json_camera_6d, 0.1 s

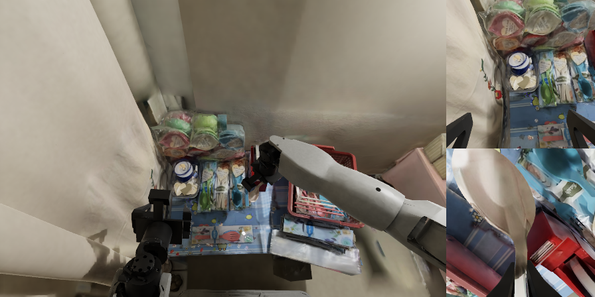R 155 122 827, 2 58 82, -63 -63 46, 11. L -145 155 576, -3 -35 94, 99 9 7, 88. Base. Camera 889, -2 -56 -83
{"right": {"position": [0.155, 0.122, 0.827], "rotation": [-0.778, 0.523, -0.347, -0.628, -0.628, 0.461], "gripper": 0.011}, "left": {"position": [-0.145, 0.155, 0.576], "rotation": [0.104, -0.934, -0.341, 0.994, 0.087, 0.066], "gripper": 0.088}, "base": [0.000, 0.000, 0.000]}

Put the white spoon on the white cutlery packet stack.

{"right": {"position": [0.133, 0.123, 0.832], "rotation": [-0.711, 0.584, -0.392, -0.703, -0.568, 0.428], "gripper": 0.000}, "left": {"position": [-0.145, 0.155, 0.576], "rotation": [0.104, -0.934, -0.342, 0.994, 0.087, 0.066], "gripper": 0.088}, "base": [0.000, 0.000, -0.001]}
